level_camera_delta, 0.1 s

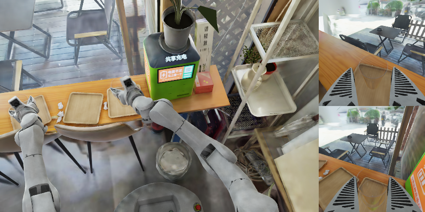R -195 986 656, -44 56 71, 85 1 52, 88. L -705 1050 579, -60 55 59, 70 0 71, 107. Camera 1182, 0 88 48, 100 0 0

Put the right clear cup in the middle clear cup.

R502528499500500500498 L487508516500500500501
